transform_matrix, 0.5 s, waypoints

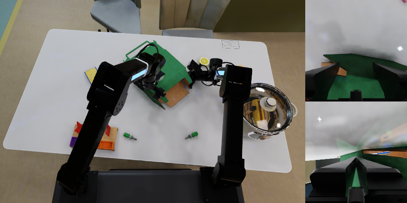R 544 -197 17, 36 80 -47, -88 47 12, 0. L 393 -1 108, -2 1 -100, 65 76 0, 70. Camera -3 -4 912, 40 -2 -92, -4 -100 0
right matrix: -0.317 -0.876 0.363 0.544 -0.372 0.467 0.802 -0.197 -0.872 0.119 -0.474 0.017; gripper: 0.000
left matrix: -0.761 0.649 -0.015 0.393 0.649 0.761 0.014 -0.001 0.021 0.001 -1.000 0.108; gripper: 0.070

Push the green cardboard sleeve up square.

right matrix: -0.325 -0.881 0.343 0.539 -0.362 0.451 0.816 -0.190 -0.874 0.141 -0.466 0.015
left matrix: -0.759 0.651 -0.014 0.393 0.651 0.759 0.012 -0.002 0.018 0.000 -1.000 0.107
